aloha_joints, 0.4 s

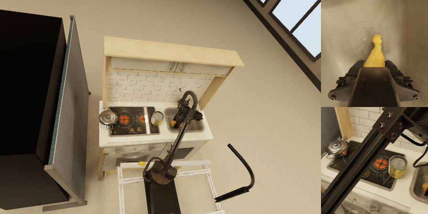R joints -27 50 -5 2 44 67, 347 -177 25, -3 2 -100, -99 11 3, 41. Camera -218 234 968, 57 -27 -78, -11 -96 25
[-0.469, 0.873, -0.083, 0.029, 0.766, 1.178, 0.73]

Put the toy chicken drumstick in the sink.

[-0.472, 0.902, -0.105, 0.031, 0.730, 1.174, 0.44]
